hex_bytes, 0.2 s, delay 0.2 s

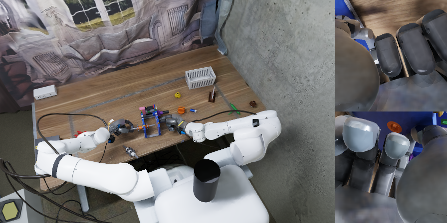R -50 1138 690, -98 20 -3, -15 -79 -59, 0, tips -40 -162 224, -40 -166 224, -8 -128 156, 13 -124 144, 20 -139 139. L -208 1169 644, 66 75 -8, -36 40 84, 11, tips -48 161 221, -48 180 222, -16 144 139, 0 148 130, 17 150 127. Camera 1238, 0 83 55, 100 0 0

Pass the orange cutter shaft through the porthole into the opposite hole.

800800800800800800FFF8008008008008008008008008008008008008008008007DC802820800800800FFF800800800800800800800800800800800800800800800
